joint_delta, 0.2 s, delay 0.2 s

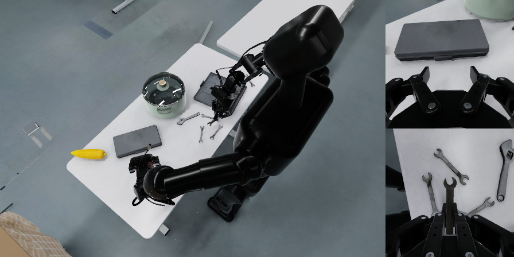R joints 70 -29 -9 94 -115 32 15, 305 -78 68, 6 41 -91, 99 -16 0, 12. L joints -64 44 43 -63 75 30 -20, 431 341 64, 66 -40 -64, -54 -84 -3, 75. Camera -53 507 1113, 34 -37 -86, -75 -66 -1

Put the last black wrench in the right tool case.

R498421479486470449559488 L605455390624470524440501
